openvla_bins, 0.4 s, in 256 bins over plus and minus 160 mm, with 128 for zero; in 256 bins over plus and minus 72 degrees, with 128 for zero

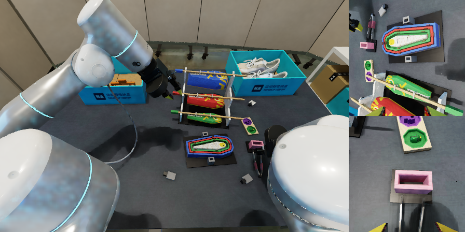R 392 161 698, 6 28 96, 100 -2 -6, 47. L 8 -88 648, 57 49 66, -82 36 44, 40. Camera 736, 0 -61 -79

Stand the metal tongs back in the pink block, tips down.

125 160 142 157 133 136 143 128 128 128 128 128 128 120
